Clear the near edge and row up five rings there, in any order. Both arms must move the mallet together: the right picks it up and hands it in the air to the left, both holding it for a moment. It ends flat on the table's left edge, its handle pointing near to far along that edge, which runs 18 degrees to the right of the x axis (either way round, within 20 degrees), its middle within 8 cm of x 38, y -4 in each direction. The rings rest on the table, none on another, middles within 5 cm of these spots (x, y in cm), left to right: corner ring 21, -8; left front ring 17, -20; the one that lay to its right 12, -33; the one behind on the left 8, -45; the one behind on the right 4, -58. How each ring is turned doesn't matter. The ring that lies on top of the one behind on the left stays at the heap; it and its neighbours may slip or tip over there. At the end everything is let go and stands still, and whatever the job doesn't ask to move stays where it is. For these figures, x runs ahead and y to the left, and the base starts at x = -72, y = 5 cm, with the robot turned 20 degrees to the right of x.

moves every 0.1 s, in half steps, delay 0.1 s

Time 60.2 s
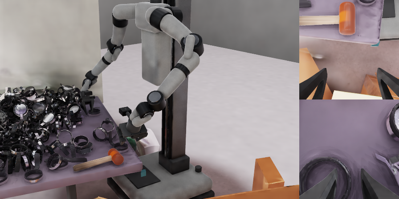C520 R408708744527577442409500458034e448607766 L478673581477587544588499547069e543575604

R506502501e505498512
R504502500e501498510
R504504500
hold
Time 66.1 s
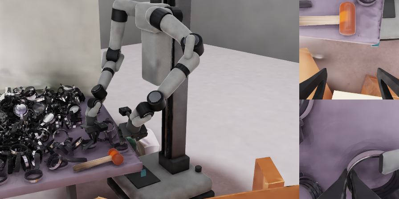C520 R431706642509599486427497432006e450612723 L478673581477587544588500547069e544575604

R539484516
R535474516
R529466517
R521450515
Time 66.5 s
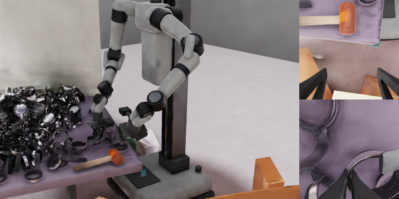C520 R439701645509599487426497432006e450613730 L478673581477587544588500547069e544575604

R515438514
R504446509
R499460506
R502482508
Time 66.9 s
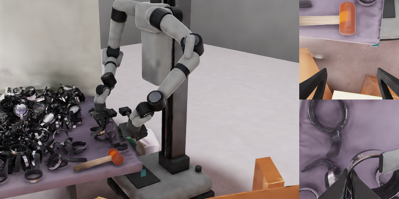C520 R442689646509599486426498433006e448611735 L478673581477587544588500547069e544575604

R502498508
R501502505
R502502504
R502502504
R502502504
hold
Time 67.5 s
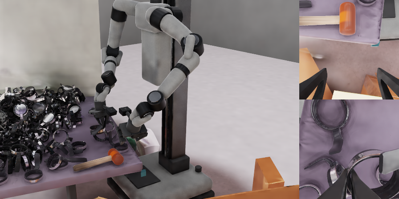C520 R442688647510599487426498433006e447610735 L478673581477587544588500547069e544575604

hold
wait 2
R492500521
R484500539
R466502577
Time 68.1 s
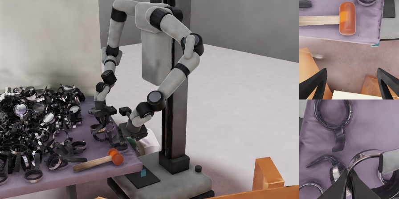C520 R443688648510599487426499433006e446610737 L478673581477587544588500547069e544575604

R454502601
R446504622
R450506631
R465510637503500499495
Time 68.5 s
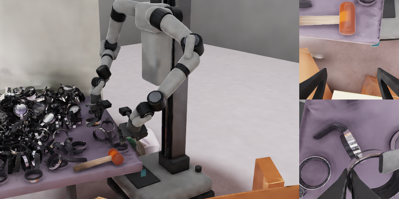C520 R433686669510599488426500433006e443603755 L478673581477587544588500547069e544575604

R474514638
R491518639
R503520639
R516524640
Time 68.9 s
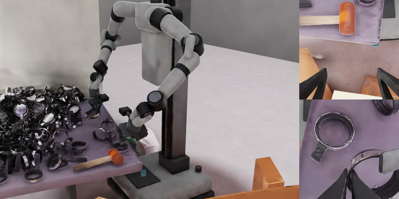C520 R429688697511599488425500433006e443591774 L478673581477587544588500547069e544575604

R520524638
R524528628
R522530620
R514542585
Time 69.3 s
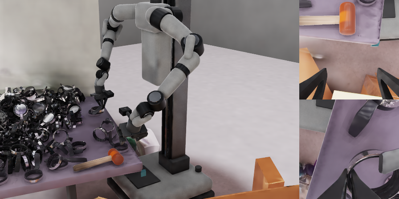C520 R432691720511599489426501433006e444578785 L478673581477587544588500547069e544575604

R510556557
R506560522
R509558493
R505546484
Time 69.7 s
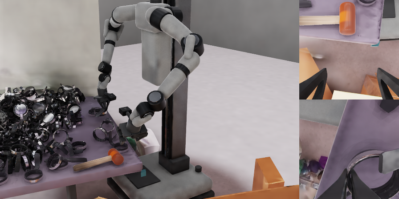C520 R434702736511599491425502434006e446579787 L478673581477587544588500547069e544575604

R504538489
R501522494
R503508495
R501502494500498500525
